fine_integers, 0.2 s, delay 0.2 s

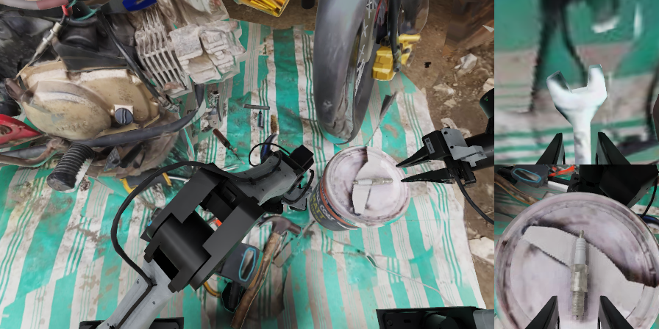R 293 -246 275, -4 70 -71, 100 9 4, 27. L 310 5 13, 1 7 -100, -99 14 0, 23. Camera 133 76 715, 39 -2 -92, -3 -100 1
29349,-24591,27479,-16652,-18539,-7236,2725,31005,529,1348,-20178,23349,760,2331

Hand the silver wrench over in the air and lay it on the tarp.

29350,-24592,27480,-16652,-18539,-7237,2706,31090,2362,1557,-20267,23118,1580,0
